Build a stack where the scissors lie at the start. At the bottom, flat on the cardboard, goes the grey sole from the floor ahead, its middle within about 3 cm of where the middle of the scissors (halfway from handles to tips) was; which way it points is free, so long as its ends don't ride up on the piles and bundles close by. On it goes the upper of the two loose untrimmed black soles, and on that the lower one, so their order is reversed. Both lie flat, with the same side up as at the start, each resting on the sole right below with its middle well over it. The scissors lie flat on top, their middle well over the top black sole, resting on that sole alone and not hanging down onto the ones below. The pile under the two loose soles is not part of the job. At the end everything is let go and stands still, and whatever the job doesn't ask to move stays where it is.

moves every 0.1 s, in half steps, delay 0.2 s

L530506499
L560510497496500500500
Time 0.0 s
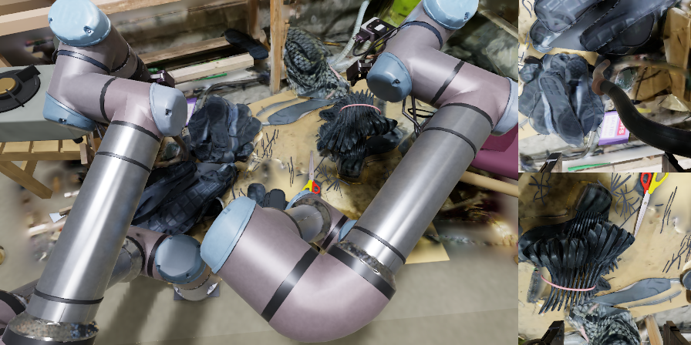C559 R574629397497588547400500492088 L430629387496588547400499494088

L608520493494500500500
L646526491490502500500
L678534487488502499500
L696538486488502499500
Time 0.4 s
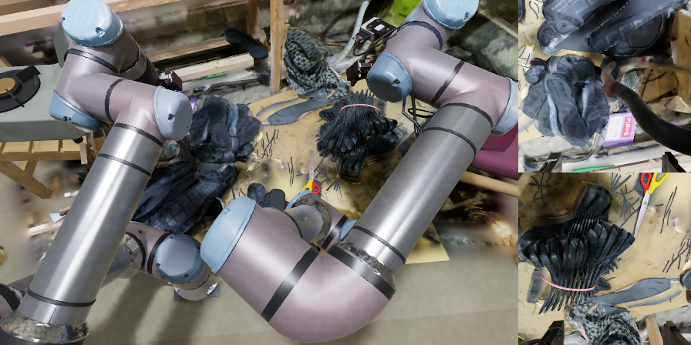C559 R574629397497588547400500492088 L436630387496589546400499494088

L703546484488502499500
L707552484488502501500
L707562484488502501500
L705570484486502501500
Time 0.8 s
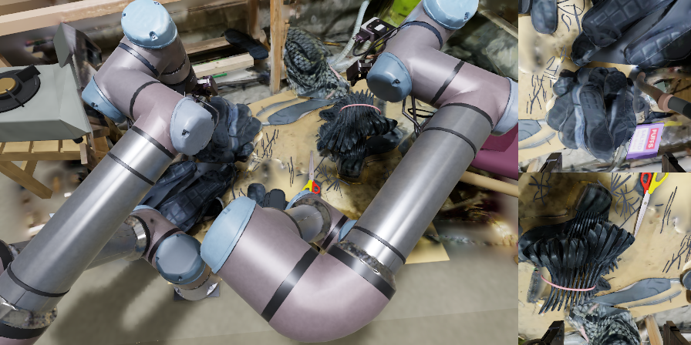C559 R574629397497588547400500492088 L459635386497591541400499495088

L701582484486502501500
L697594484486500501500
L694606486486500499500
L689616485486500499500
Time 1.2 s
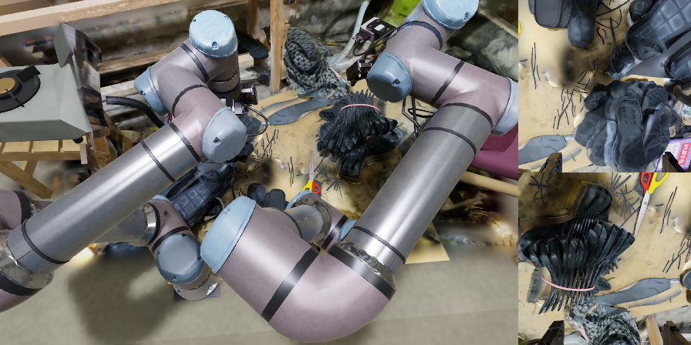C559 R574629397497588547400500492088 L480642385498593537400499496088

L681626485486502499500
L675634485486502499500
L666644486486502499500
L660652488486502499500
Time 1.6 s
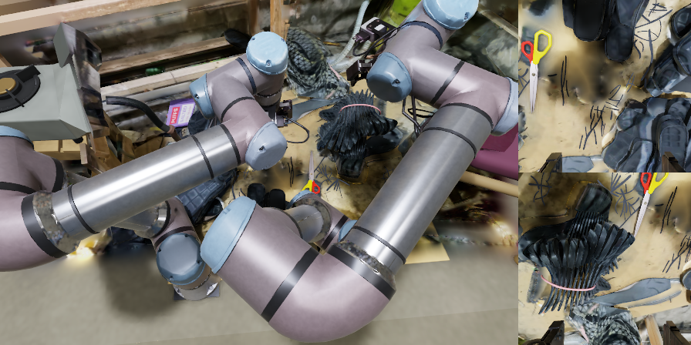C559 R574629397497588547400500492088 L506656383498595530400499496088

L652662489486502499500
L646668489488502499500
L640672489488502499500
L636672489488502499500
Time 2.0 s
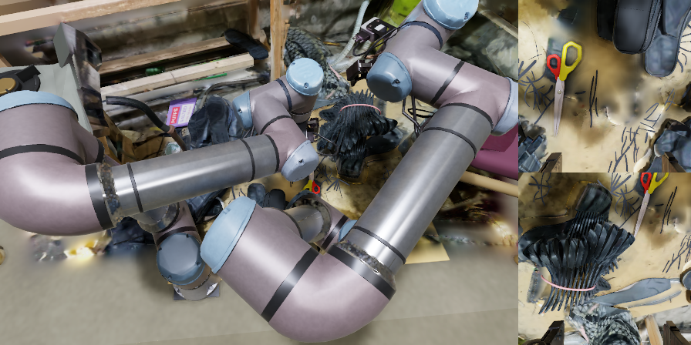C559 R574629397497588547400500492088 L524671382499597526400500497088

L620656490488502499500
L604638491490500500500
L574598492492500500500
L548562496
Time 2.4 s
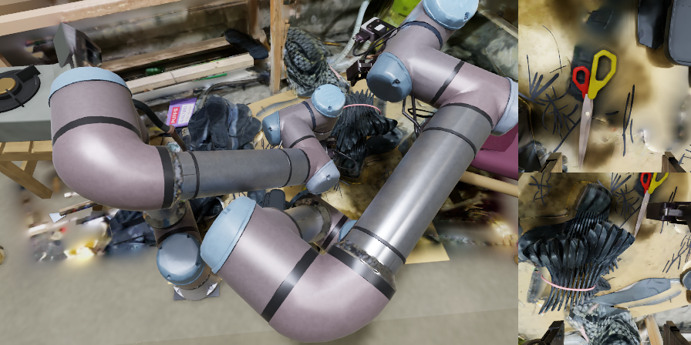C559 R574629397497588547400500492088 L542694381500598520400500498088

L528534497
L514516499
L508508500
L504502500
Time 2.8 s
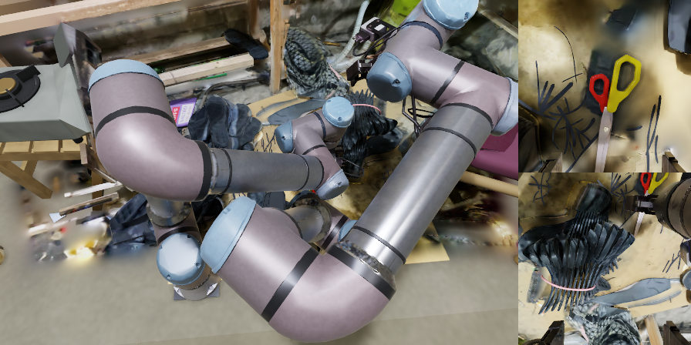C559 R574629397497588547400500492088 L549703380499598517400500498088

hold
hold
hold
hold
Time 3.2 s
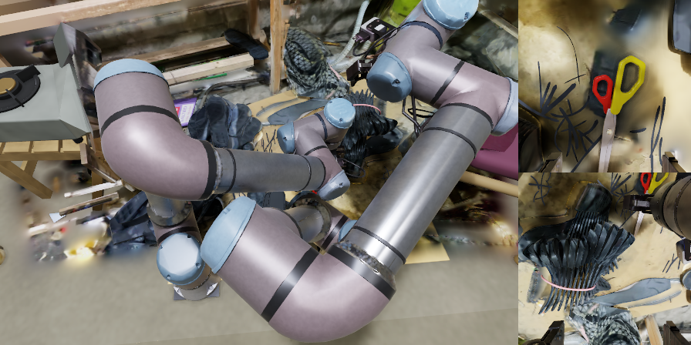C559 R574629397497588547400500492088 L550704380499599517400500498088

hold
hold
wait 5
L498530496488504501467
L498556492474506499467
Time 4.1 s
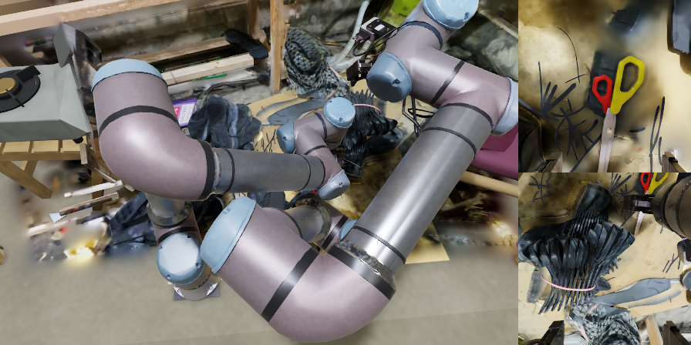C559 R574629397497588547400500492088 L550703380500599517400500498088

L497590488460510500467
L497610486450512500490
L499612486458510500478
L499608488470506499494
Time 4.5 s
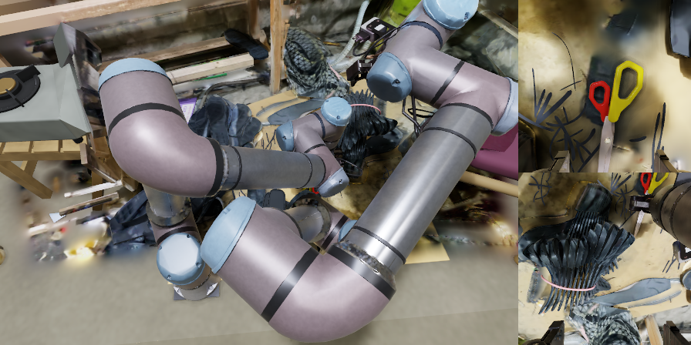C559 R574629397497588547400500492088 L549709379499600509400499500069

L502590492482504499500
L502574494490502498500
L500552496
L500532496
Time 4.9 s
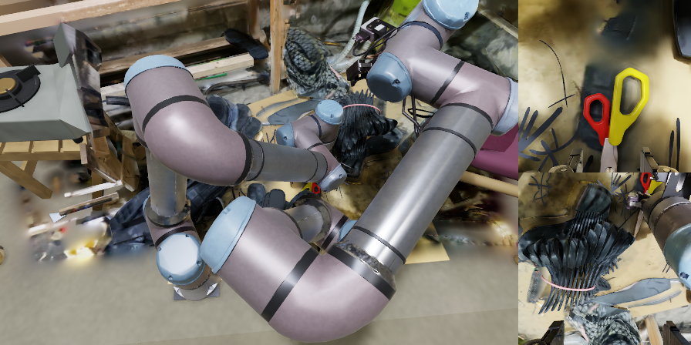C559 R574629397497588547400500492088 L549720378499600495400500504055

L500518498
L500510498
L500506498
L500504498
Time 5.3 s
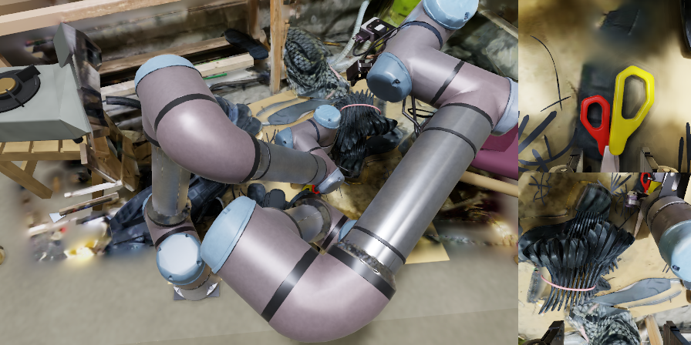C559 R574629397497588547400500492088 L549726378500600493400500504055

hold
hold
hold
hold
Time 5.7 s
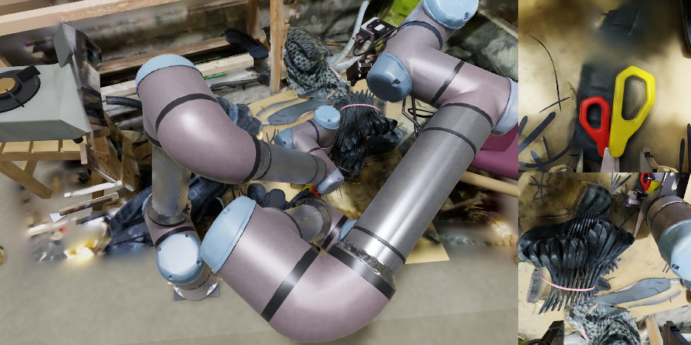C559 R574629397497588547400500492088 L549727377500600493400500504055

hold
L500500502502500500460
L500502502502500500460
L500502502502500500460
hold
L502500500500500500460
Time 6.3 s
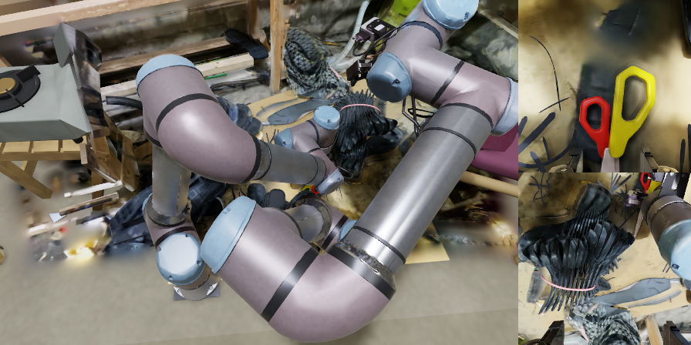C559 R574629397497588547400500492088 L549727377500600493400500504055

L500500500500500500473
L500470500500498500482
L498438500500498500482
L482390507502496500482
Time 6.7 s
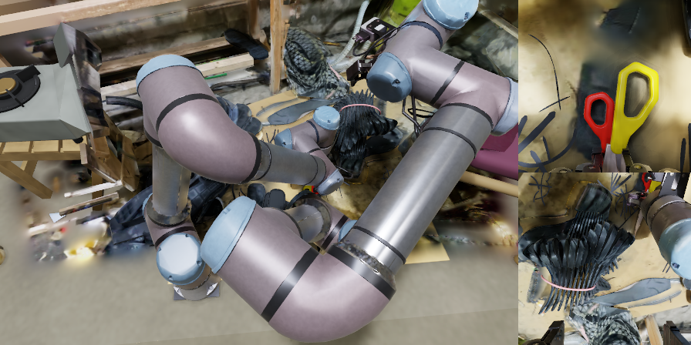C559 R574629397497588547400500492088 L549727377500600493400500504019

L469348518502494500490
L432338535504494500490
L400338551504492500490
R481516521498510502500 L365362567504492500490
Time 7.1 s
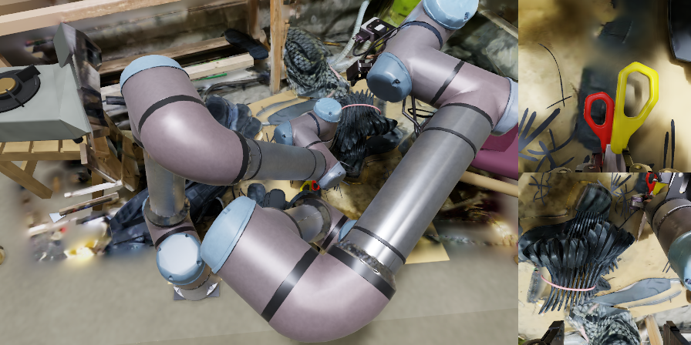C559 R574629397497588547400500492088 L547717378500600493400500503019

R464532540496520502500 L340388578504492500490
R434558573492538504500 L322410585504492500490
R409580601490550506500 L310426589504494500490
R390598622488560509500 L304436592504494500490
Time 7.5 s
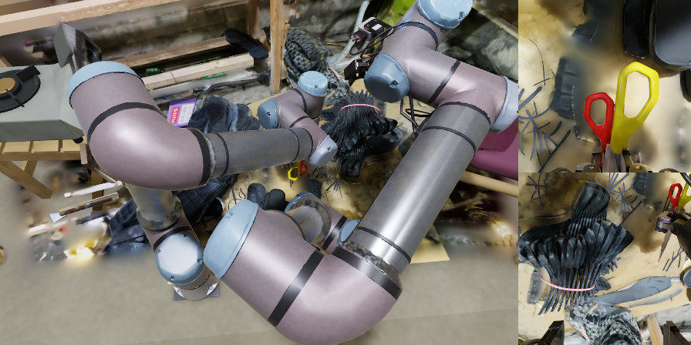C559 R572630399498589546400500495088 L533700385500600495400500499019

R378610632488566509500 L302444592502494500490
R373622636488570509500 L300446592502494500490
R373630638488572509500 L300446594504494500490
R377636636488572509500 L300444594504494500490
